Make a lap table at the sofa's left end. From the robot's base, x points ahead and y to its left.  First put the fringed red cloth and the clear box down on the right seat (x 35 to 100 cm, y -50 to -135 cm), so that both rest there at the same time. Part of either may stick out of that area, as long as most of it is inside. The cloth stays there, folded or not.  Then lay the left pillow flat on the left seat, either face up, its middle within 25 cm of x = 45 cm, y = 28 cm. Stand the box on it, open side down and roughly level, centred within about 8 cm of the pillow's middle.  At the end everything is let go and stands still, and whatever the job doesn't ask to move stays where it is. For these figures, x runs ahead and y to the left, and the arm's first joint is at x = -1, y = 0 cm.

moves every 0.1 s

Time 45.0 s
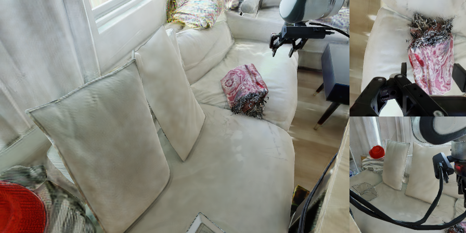C544 R610623466501599515401499516060e621482371

R440512438488507505489
R434510429486507505500
R433507425485508506500
R436504425485508506500
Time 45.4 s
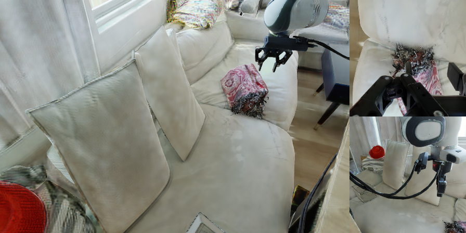C544 R590629447496600503403496522053e615481368

R441504424485508506500
R446505423485508505500
R452506420485508505500
R455508418485508505500
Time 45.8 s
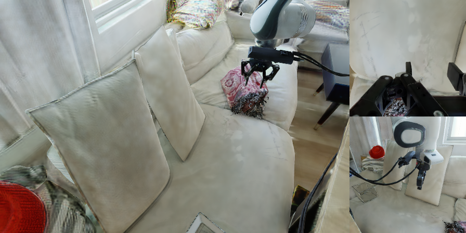C544 R571634425490599490405493529053e610480365

R460509416485508505500
R464509415485507505500
R469511415486507505500
R471513415487507505500
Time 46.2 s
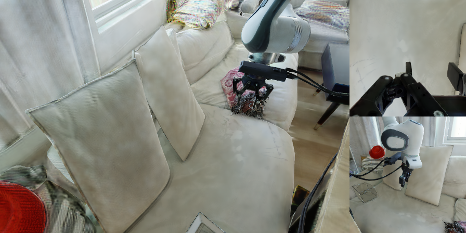C544 R559639400484596476407493537053e608480364

R475516415488507505500
R478519415488507505500
R481521414488507505500
R483522414488506506500
